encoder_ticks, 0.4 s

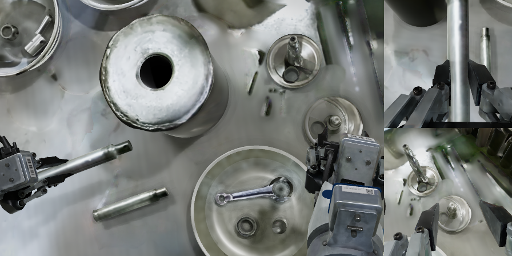R joints -61 28 -28 119 75 0 56, 355 -261 190, 64 -8 -77, -13 -99 0, 49. L joints -13 -29 105 -109 -52 11 0, 303 154 166, 18 -47 -86, -94 -35 -1, 18. Camera 300 -194 880, 9 21 -97, 2 -98 -21
1350,2372,1728,3397,2903,2047,2685,49,1899,1723,3244,803,1458,2171,2048,18

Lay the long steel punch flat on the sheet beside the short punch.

1350,2372,1728,3397,2903,2047,2685,50,2020,1653,3214,922,1470,2106,2027,0
